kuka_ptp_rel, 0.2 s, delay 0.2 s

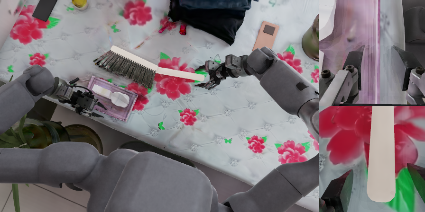R joints -134 -64 69 80 70 12 -49, 462 2 11, -22 61 -76, 94 34 0, 66. L joints 0 21 62 -120 -33 -16 60, 176 306 21, -1 -64 -77, -100 0 1, 31. Camera 114 32 1093, 16 7 -98, 38 -93 0

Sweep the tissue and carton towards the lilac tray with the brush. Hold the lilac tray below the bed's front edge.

R: PTP_REL {A1 2.65, A2 1.19, A3 0.17, A4 0.71, A5 0.81, A6 -0.81, A7 -2.36}
R: GRIP(66.0)
L: PTP_REL {A1 -1.12, A2 2.47, A3 -2.90, A4 -0.20, A5 -2.83, A6 0.08, A7 4.27}
L: GRIP(36.3)
